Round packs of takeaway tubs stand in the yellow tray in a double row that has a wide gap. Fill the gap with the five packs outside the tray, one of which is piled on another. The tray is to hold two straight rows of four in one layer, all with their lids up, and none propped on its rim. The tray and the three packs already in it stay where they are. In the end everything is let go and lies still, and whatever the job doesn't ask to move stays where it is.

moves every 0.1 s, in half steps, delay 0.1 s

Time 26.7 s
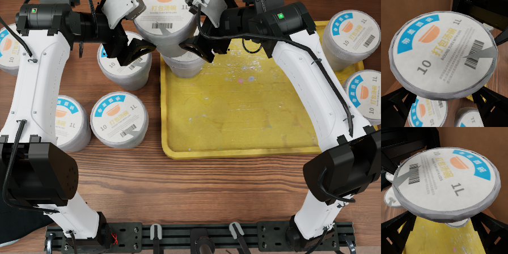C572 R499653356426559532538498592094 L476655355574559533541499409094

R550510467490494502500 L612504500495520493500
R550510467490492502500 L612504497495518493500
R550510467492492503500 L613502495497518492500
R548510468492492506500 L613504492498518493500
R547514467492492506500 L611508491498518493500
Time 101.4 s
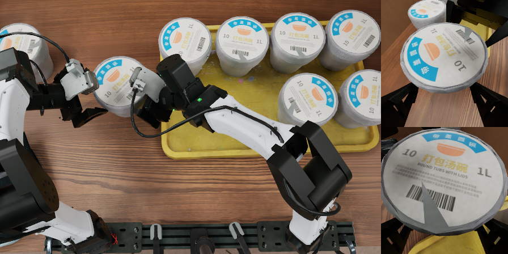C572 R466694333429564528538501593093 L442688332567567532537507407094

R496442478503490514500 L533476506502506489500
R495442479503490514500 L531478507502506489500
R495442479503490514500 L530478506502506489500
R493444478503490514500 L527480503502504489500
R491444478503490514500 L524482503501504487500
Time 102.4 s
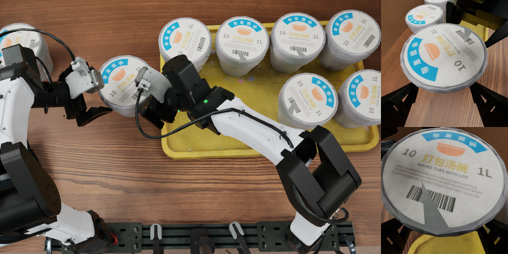C572 R471692331430565530541501591093 L447686331569567529533507406094

R557446441505502518500 L603490465492524479500
R556446442506504517500 L600492465491524481500
R554448444503508514500 L596482472494526486500
R553448445503510511500 L594472478498528490500
R555450452505512513500 L594478483495528493500
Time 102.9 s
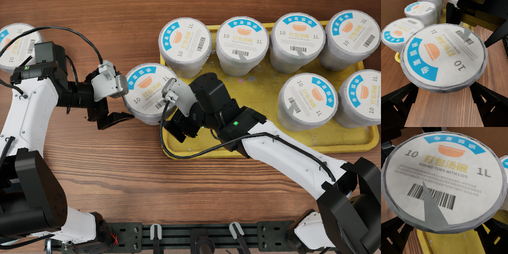C572 R487690323434565539552502585093 L462685326574565517520503402094

R556450459505514513500 L597484489494530495500
R558458464505512513500 L599492493494528495500
R558466469505512513500 L600500494491526495500
R558474475505510513500 L600508497491526495500
R557476479505510513500 L602510499491524495500
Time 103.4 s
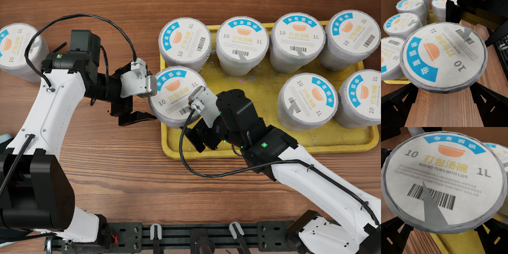C572 R502687318442565549566502575093 L478682325574567504503503400094

R556480481506510511500 L602512499491526498500
R556484481506512511500 L603514494491526498500
R556488481506514511500 L603518494493528499500
R554492479505514510500 L603522489492530500500
R553492484506516508500 L604522490493532502500
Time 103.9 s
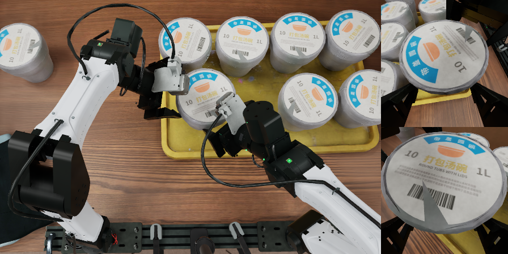C572 R517688315450565558577502564093 L495683327571570493487503401094

R550494484506516508500 L603524489493534505500
R548492487507512510500 L604522490493532505500
R545492490507508510500 L603522491494530503500
R524490492507500510500 L580518487496524499500
R517492494507496510500 L572522484494520497500
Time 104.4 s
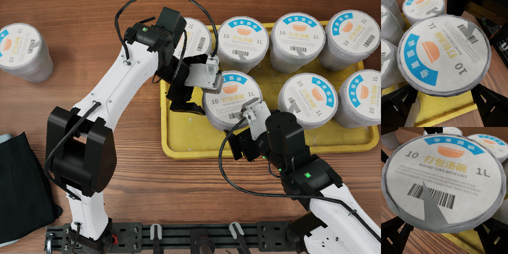C572 R530690314461565566587502550093 L510686329563575483471502404094

R513492495507492510500 L569524484493518499500
R515492495509492508500 L572526484490518499500
R505490494509490508500 L563526482490514499500
R498492493509488508500 L554528479489512498500
R494492495509486508500 L550528478489512498500
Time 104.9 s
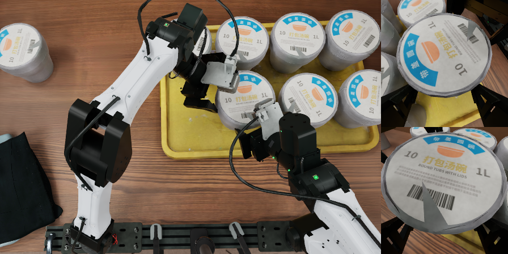C572 R537692315465565567590502544093 L518687330560577481466503406094

R493492496510486507500 L547528478490512496500
R490492496512486508500 L547528478490510496500
R490492496512486508500 L547528478490510496500
R491492498512486508500 L549528477490512496500
R491490498512486505500 L549528477490512496500
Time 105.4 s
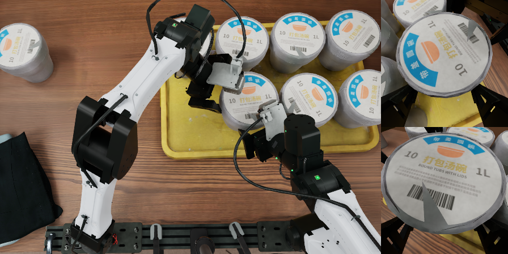C572 R539695315465565568590503543093 L521690331559578479464502407094

R486486498512486505500 L543524477490510493500
R481482497510484507500 L539520476490510493500
R481482497512484508500 L536518473488510495500
R481482497512484508500 L536518473488510495500
R480482495510484507500 L536518476490510493500
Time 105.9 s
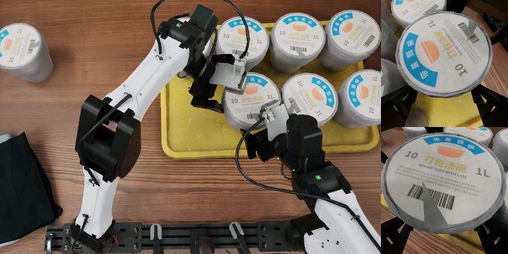C572 R540695315466565568590503543093 L522690331558579479464502407094

R479482494510484507500 L536520473490510493500
R479482494510484507500 L536520473490510493500
R479482494510484507500 L536520473488510495500
R480496495509484505500 L537534469486510495500
R481506497509484505500 L541544467484510494500
R483514498507484504500 L541550461481510494500
R483514495506482503500 L541552456480512492500
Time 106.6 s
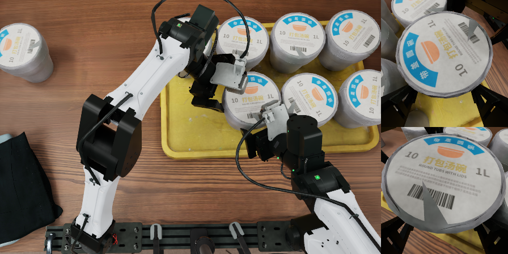C572 R541696316466564569591502542093 L522692332558579480464503407094

R481510491506482503500 L539548454479510494500
R480504492507482504500 L539544454480510492500
R481502494510482504500 L539542454480510492500
R481502497510482504500 L541544456480510492500
R481504497510482504500 L539546457479510494500
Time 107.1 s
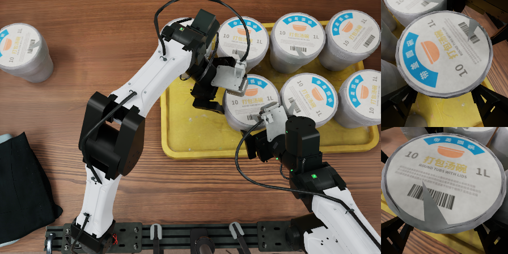C572 R541700316467565569591501542093 L523696332558579480463503407094

R480500495507482504500 L539544454479510494500
R478500491506482505500 L538540453479512494500
R480498490506482505500 L539538452480512492500
R480498490504482504500 L539538452480512492500
R480498490504482504500 L539538452480512492500
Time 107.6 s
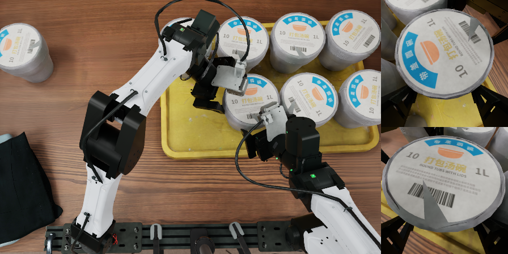C572 R541701317467564570590500543093 L523697333558579480464503407094

R478498488504484504500 L538538450480512492500
R478498488503484506500 L538538450480512492500
R478498488503484506500 L538536450480514492500
R478498488503484506500 L538536450479514494500
R478498488503484506500 L538536450480512492500
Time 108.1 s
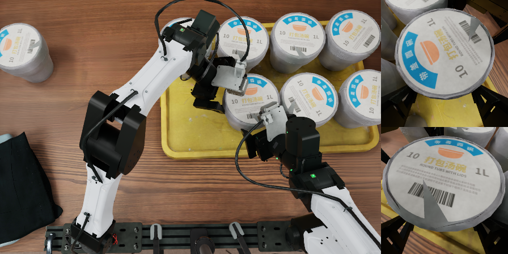C572 R542701317467564570590500543093 L523697333558579480464503407094

R488506486503486503500 L519542474484508496500
R497514486500490500500 L497548492487504502500
R503516479499492499500 L484546499489504503500
R509518473499494499500 L476542508492502503500
R510502471500494500500 L475520512494502503500
R510486474 L477496517499500501500
R509462481504496501500 L478466524504498498500
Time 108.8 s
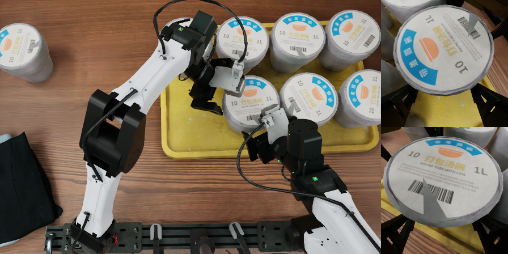C572 R542700315466564569589499545093 L522697332558578477462501407094

R505442491507498501500 L479446529508496497500
R506420497511500502500 L472430531508490497500
R508416494510502504500 L466416531510486498500
R508420491512502505500 L453410533510478498500
R510422493513502507500 L443410535510472498500
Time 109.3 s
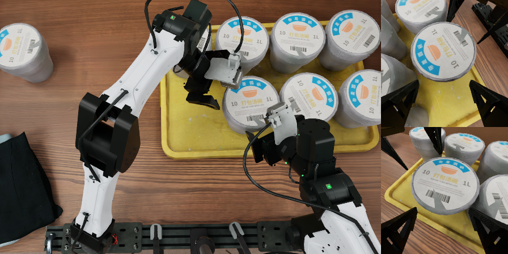C572 R543689312465562570589499545093 L519686333559578478464501407094

R510440493516504509500 L429424533506462500500
R510454493519504512500 L421438533503456503500
R507478493513504509500 L413460529497452503493
R505496494505502507500 L409480531495448506493
R505512494 L405496532492446506490
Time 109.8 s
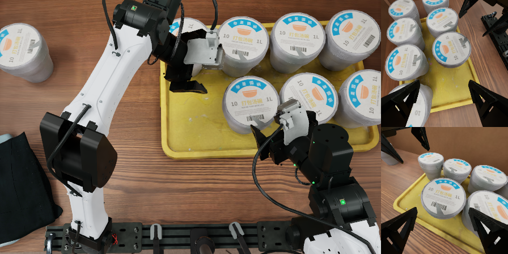C572 R543676312463550578590498544093 L507670337565576495484507402089

R505518494 L402500532490444507493
R507518495 L401500534490442507490
R507520495 L399500532492442506493
R505520494 L397502533492442506490
R503518494 L395504531492440506493
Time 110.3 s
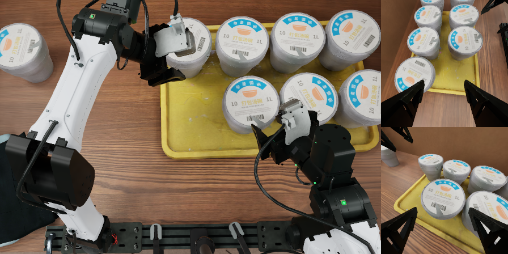C572 R544676312462550578590499544093 L492667342565575514515505401073

R501512496 L395506534493440505490
R501506499 L394508533492440503493
R501504499 L394510533492442503490
L391514533492442503493
L391518533492442503500
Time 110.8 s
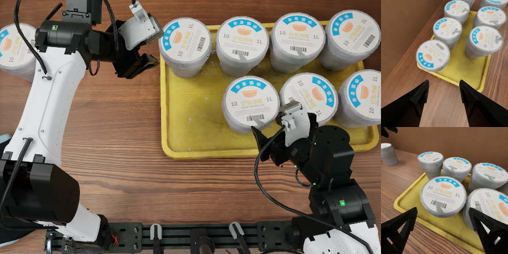C572 R544677311462550578590500544093 L475664347558574534546504411056

L389520531492442503500
L391520530493442502500
L391520530493442502500
L389522529493442502500
L389522529494442500500
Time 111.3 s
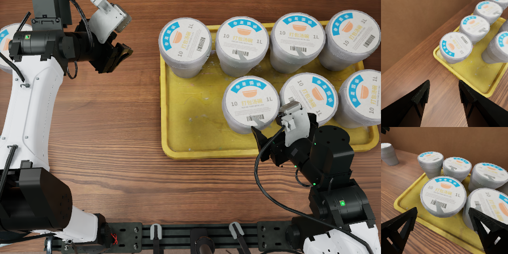C572 R544677311462550578590500544093 L458665353547573550571502429055

L386522526494442500500
L386522526494440500500
L385518525494438500500
L383518523494436500500
L382520522494434500500
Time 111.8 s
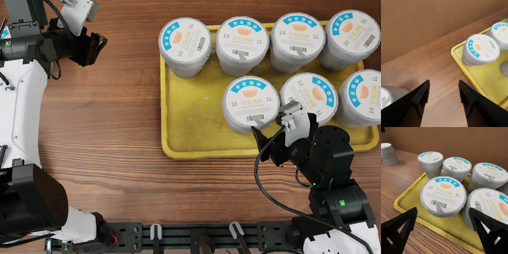C572 R544677311462550578590500544093 L441665359532571563589501454055

L379522522494434500500
L378528521494434500500
L376532522494432500500
L376540522493432499500
L374550522491432498500
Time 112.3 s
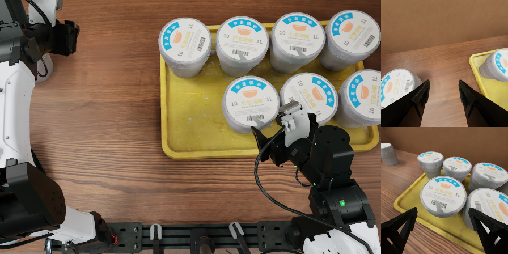C572 R544677311462550578590500544093 L425663364510568572599501485055

L371552522493434499500
L369548524496434502500
L371542522497436503500
L371538522499438504500
L369534524500438506500
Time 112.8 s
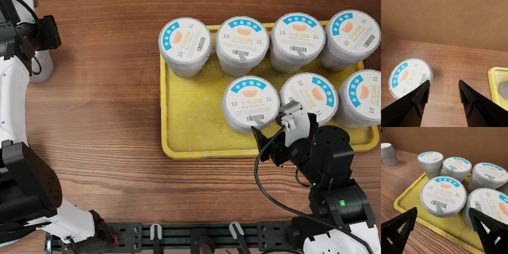C572 R544677311462550578590500544093 L408669368489569571599498517055

L368532522500438506500
L371536520500440506500
L377536515500442506500
L397532509500452506500
L408528505500458506500
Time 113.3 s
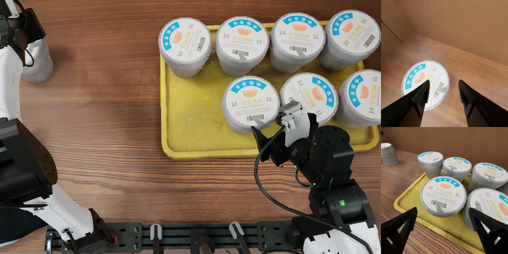C572 R544677311462550578590500544093 L392674373470568567591498542055

L414526505502462507500
L418526503502464507500
L424528500499466507500
L431526499497470506500
L436524498497474506500
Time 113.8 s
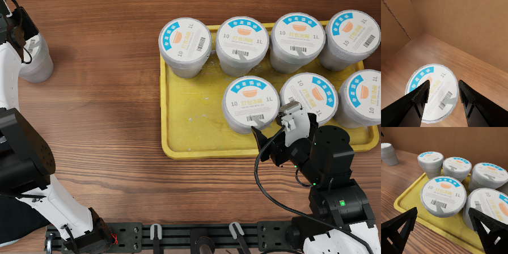C572 R544677311462550578590500544093 L385677375461567563584498554055

L438524497499476507500
L439528495497476506500
L440530497497476506500
L442532495497476506500
L445526495497478506500
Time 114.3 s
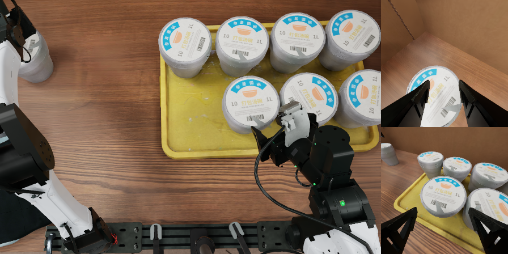C572 R544677311462550578590500544093 L382679376458567562582498557055

L449520494497480506500
L452518494497482506500
L453516492497482506500
L453516492497482506500
L453518492497482506500
L461516492497484506500
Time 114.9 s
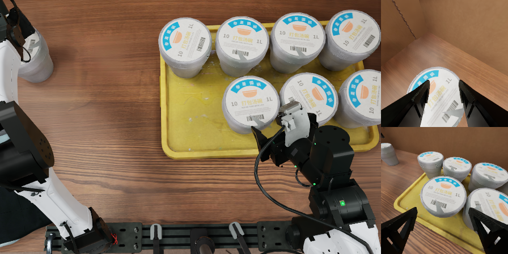C572 R544677311462550578590500544093 L379680376456566560580498560055

L476510494497490503500
L490500499
L496496502
hold
hold
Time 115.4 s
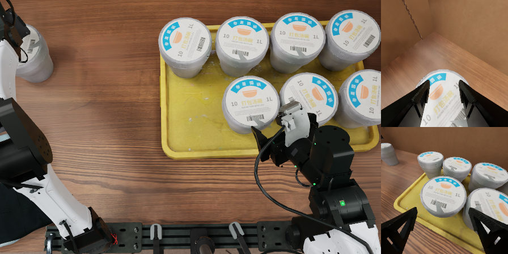C572 R544677311462550578590500544093 L375681376451566557576501565055

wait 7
L499520501
L497540503
L501564499496502499500
L509590487488502495500
L515604478481502491500
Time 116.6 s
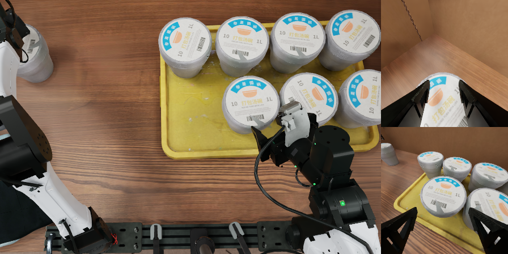C572 R544677311462550578590500544093 L374684377450564558576500565055

L519602474478504488500
L521596471478504488500
L525610466474504487500
L531610460473504486500
L538612456473506486500
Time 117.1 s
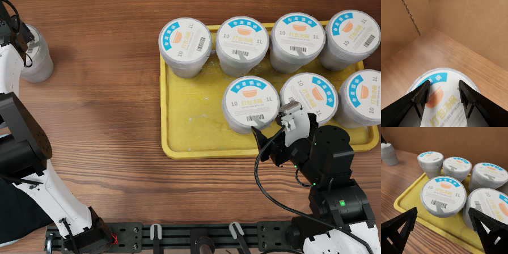C572 R544677311462550578590500544093 L374689376451566557576501565055

L547608446473506486500
L555606437473506486500
L561606428471506484500
L561606428470504486500
L559604432470504486500
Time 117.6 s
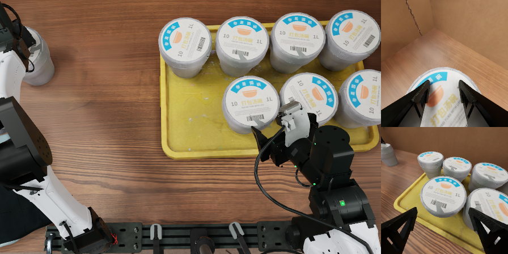C572 R544677311462550578590500544093 L376689373450565558576500565055

L558604440470504486500
L556604442470506486500
L554602444471506484500
L556602442471506484500
L557600444473506486500
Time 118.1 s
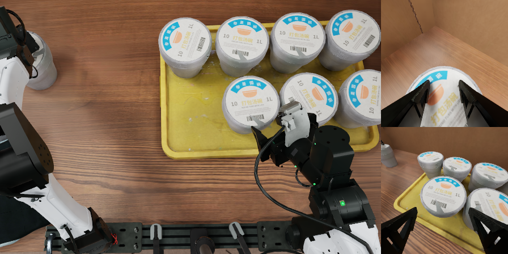C572 R544677311462550578590500544093 L378689369450565557575500566055

L556600445473506486500
L553600451470506486500
L549600455470506486500
L548600457473506486500
L548600457473506486500
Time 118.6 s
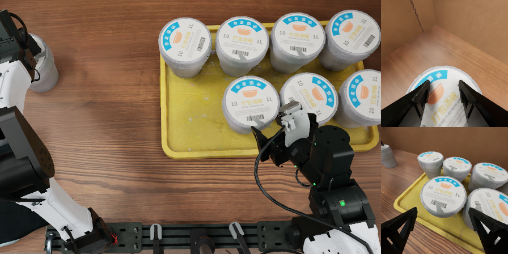C572 R544677311462550578590500544093 L380689367450565557575500566055

L546598458473508486500
L546598458473508486500
L546600458471508484500
L546600458471508484500
R487492502499498499500 L555598450473508486500
R476484505500494497500 L561596439473508486500
R459472512501490499500 L573596426471508487500
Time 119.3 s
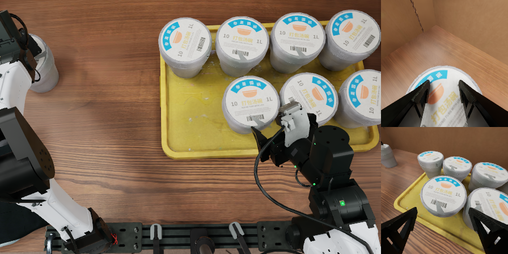C572 R543678311462552577590500545093 L380689366450565557575500566055

R447456516503488500500 L579594420471506487500
R440444521506488503500 L586592413471506487500
R437440524507490504500 L587588409473506486500
R437446524509490505500 L587584406474508487500
R436448525509490505500 L585582407474508487500
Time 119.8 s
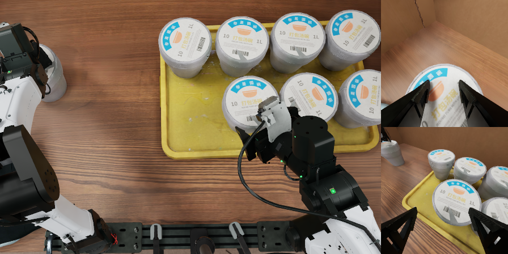C572 R533676312456555571584498554093 L389689357450565557575501566055

R434452524507490507500 L580580410475506488500
R432454524506488505500 L576578415474506490500
R429460524506488505500 L567578421474506490500
R427460523507488507500 L562576427477506490500
R426462521506488508500 L554576435477506490500
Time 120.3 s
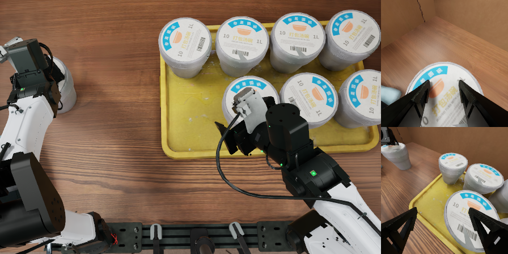C572 R521675316450556566579498561093 L397689348451566556576501565055

R426464521506488508500 L547576443477506490500
R425466523506486508500 L535554459483504492500
R423466522505486507500 L524534471490504496500
R423468519505486507500 L519514479496502499500
R419466518505484510500 L514494488501500501500
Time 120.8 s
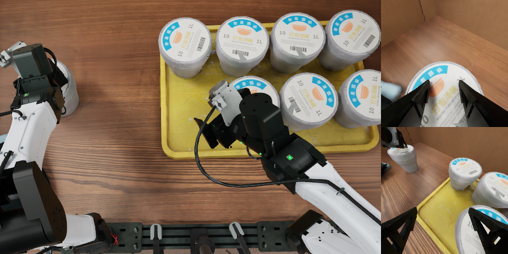C572 R508675319445557561573498568093 L399689346450566556575500566055

R419466518505484510500 L515474487
R417468516503482508500 L515452487
R416468515503482508500 L511434488501506501500
R413466515505480510500 L507418495506510503500
R411466514505478510500 L500410492506526503500
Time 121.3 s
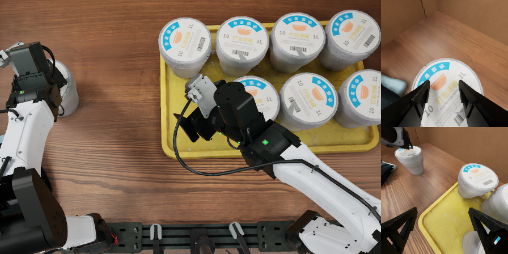C572 R496676323440557556567499574093 L400686343452570553576502566055

R411468511506478508500 L489412485504540501500
R410470509506478508500 L483428477500550500506
R410472509506478508500 L492440479499558501506
R410474509506478508500 L499454483499564501510
R411474508506476508500 L504458484499566501507
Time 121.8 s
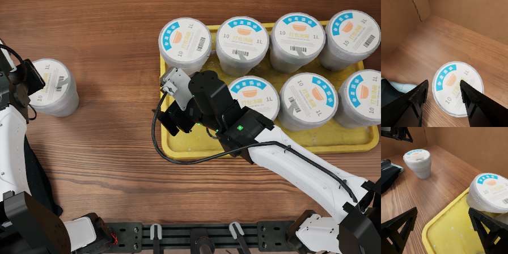C572 R483676326434557549560501580093 L394676338465574558586502551062

R410476507506476508500 L505460486501568501510
R410476507506476508500 L504464490503568503507
R408480505506476508500 L504476493502568504510
R410482504506476508500 L505488494500570503507
R410484504506478508500 L505492494502570504510
